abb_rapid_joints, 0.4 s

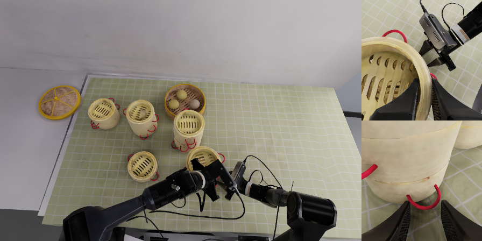R joints -10 109 -23 -77 -57 9, 268 -154 21, 37 78 -51, 90 -43 0, 36. L joints -62 97 -88 2 51 -2, 229 -92 215, 28 -48 -83, -86 -51 0, 14. Camera 76 19 926, 46 2 -89, 7 -100 1
T_ROB_R: MoveAbsJ [-9.8,109.3,-22.8,-77.3,-57.1,8.7], vmax, fine, tool0;
T_ROB_R: g_MoveTo 36.2;
T_ROB_L: MoveAbsJ [-62.4,96.9,-87.7,2.2,51.1,-2.2], vmax, fine, tool0;
T_ROB_L: g_MoveTo 14.5;

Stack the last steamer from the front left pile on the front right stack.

T_ROB_R: g_MoveTo 0.0;
T_ROB_L: MoveAbsJ [-62.1,98.1,-87.7,2.4,50.5,-2.5], vmax, fine, tool0;
T_ROB_L: g_MoveTo 0.0;
